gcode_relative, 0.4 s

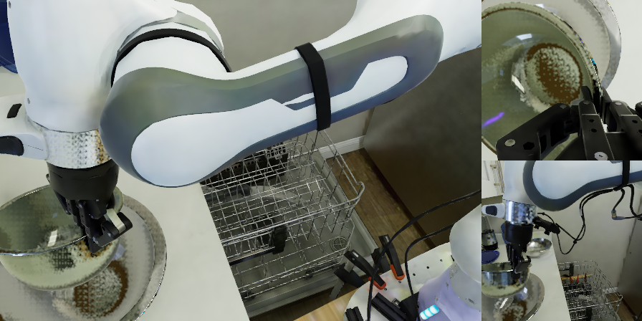R 582 -230 261, 22 5 -98, -41 91 -4, 12. Camera 521 89 759, -27 -56 -79, -90 43 0

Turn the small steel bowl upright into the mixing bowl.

G91 G1 X2.0 Y5.8 Z-16.8 A-9.3 B6.7 C5.1 S0.1
